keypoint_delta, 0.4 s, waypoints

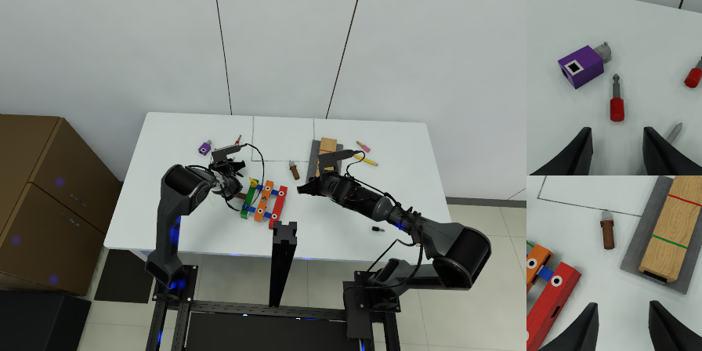R 163 824 445, -12 82 56, 98 0 20, 37. L -171 969 608, -27 57 77, 95 1 32, 37. Camera 1016, -1 87 49, 100 1 0

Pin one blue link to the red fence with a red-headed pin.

R500500500496500499504500501 L485531544504501501496501498
